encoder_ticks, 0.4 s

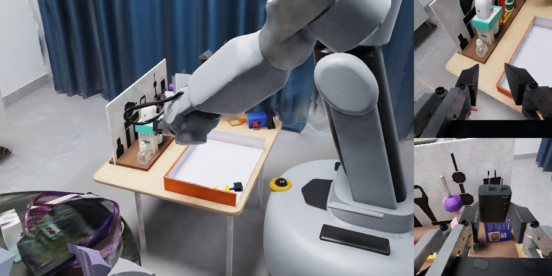R joints -51 56 -31 83 48 18 43, 532 -175 151, 93 -3 -36, -7 -99 -9, 34. L joints 62 -12 17 -99 -35 -15 16, 386 272 213, 52 -62 -59, -83 -53 -18, 34. Camera -54 1102 756, 32 -80 -51, -93 -36 -1
1472,2690,1701,2989,2591,2254,2533,34,2754,1908,2238,921,1649,1876,2225,34

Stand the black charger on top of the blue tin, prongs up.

1498,2709,1688,2903,2552,2294,2482,24,2754,1908,2238,921,1649,1876,2225,35
